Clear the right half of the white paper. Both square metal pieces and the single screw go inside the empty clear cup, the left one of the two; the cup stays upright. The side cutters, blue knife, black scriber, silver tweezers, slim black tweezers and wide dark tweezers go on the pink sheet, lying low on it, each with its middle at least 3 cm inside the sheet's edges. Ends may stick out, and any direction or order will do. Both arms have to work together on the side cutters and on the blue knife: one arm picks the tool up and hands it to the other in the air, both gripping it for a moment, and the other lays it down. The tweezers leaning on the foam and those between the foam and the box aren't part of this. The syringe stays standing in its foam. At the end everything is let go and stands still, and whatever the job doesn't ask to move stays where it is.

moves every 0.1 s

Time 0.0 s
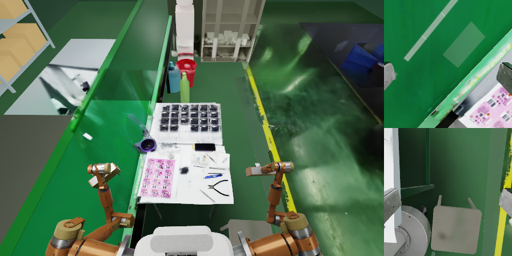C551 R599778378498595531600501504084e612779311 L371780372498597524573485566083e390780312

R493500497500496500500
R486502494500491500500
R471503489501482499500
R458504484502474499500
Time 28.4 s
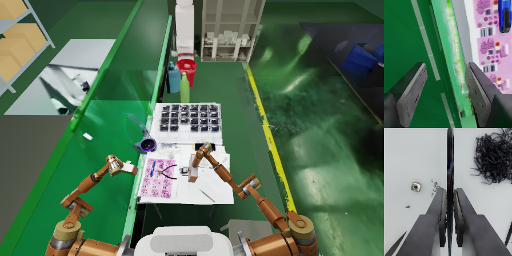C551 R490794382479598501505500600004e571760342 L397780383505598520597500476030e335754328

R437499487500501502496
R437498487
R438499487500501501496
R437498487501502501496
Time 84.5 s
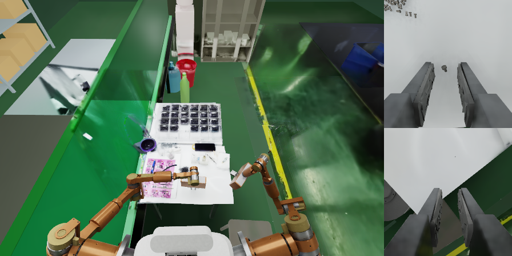C551 R564780367479596517564500577012e627770323 L500808366500600500600500490017e418739350

L500502501e500491506
L500502500e500489507
hold
hold
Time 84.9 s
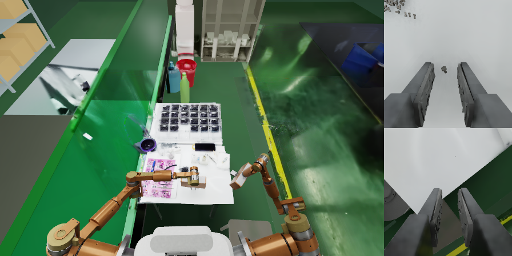C551 R564780367479596517564500577012e627770323 L500808366500600500600500490017e417737352

hold
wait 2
L500499500
L500499500500500500482
L500500500500500500482e501495502
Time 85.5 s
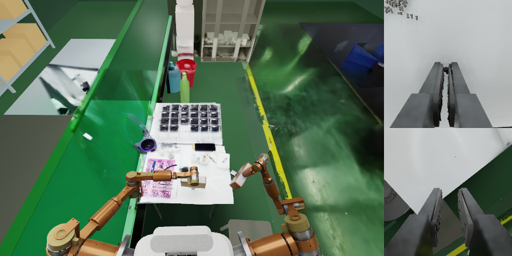C551 R564780367479596517564500577012e627770323 L500808366500600501600500490002e417737352

Le501495502
hold
hold
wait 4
L500492500
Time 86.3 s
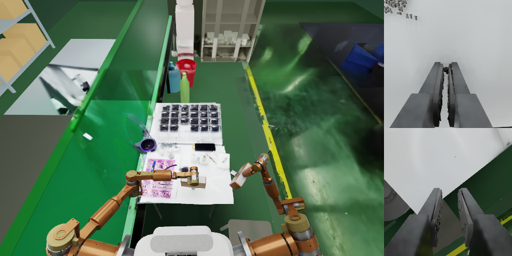C551 R564780367479596517564500577012e627770323 L500808366500600501600500490002e417735353

L500485500
L494470507500499501498
L489455514501499500498
L476464530503498500498
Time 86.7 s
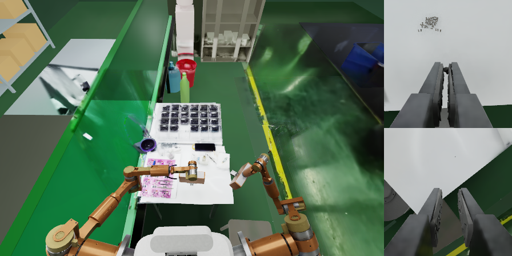C551 R564780367479596517564500577012e627770323 L497794371500600501600500492002e413730357

L463476543503496500498
L459483547503496500498
L459485547503496500498
L458487548503496500498
